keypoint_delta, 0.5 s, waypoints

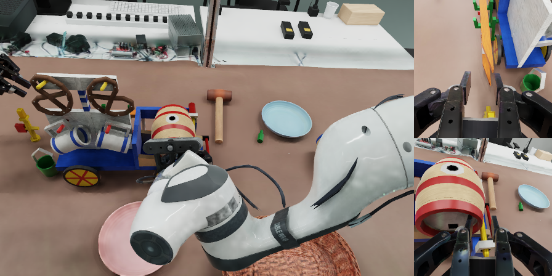R 16 566 452, 17 44 88, 96 -26 -6, 29. L -466 542 615, 76 65 3, 3 1 -100, 30. Camera 745, 8 75 66, 99 -10 0

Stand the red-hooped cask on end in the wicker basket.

R498500500505498501497501501 L612478495457539501453541501
